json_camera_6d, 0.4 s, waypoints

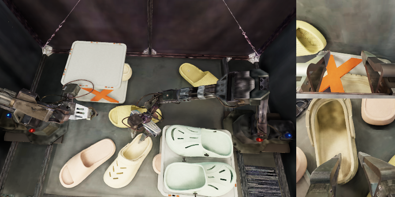R -52 179 795, -44 83 34, -73 -55 41, 33. L -272 67 818, 34 6 94, -94 -8 35, 62. Camera 850, 0 -40 -91
{"right": {"position": [-0.052, 0.179, 0.795], "rotation": [-0.527, 0.073, -0.847, -0.730, -0.550, 0.406], "gripper": 0.033}, "left": {"position": [-0.272, 0.067, 0.818], "rotation": [-0.091, 0.995, -0.030, -0.935, -0.075, 0.346], "gripper": 0.062}}

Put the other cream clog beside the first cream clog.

{"right": {"position": [-0.062, 0.184, 0.796], "rotation": [-0.510, 0.076, -0.857, -0.737, -0.552, 0.389], "gripper": 0.000}, "left": {"position": [-0.272, 0.067, 0.818], "rotation": [-0.091, 0.995, -0.029, -0.935, -0.075, 0.347], "gripper": 0.062}}
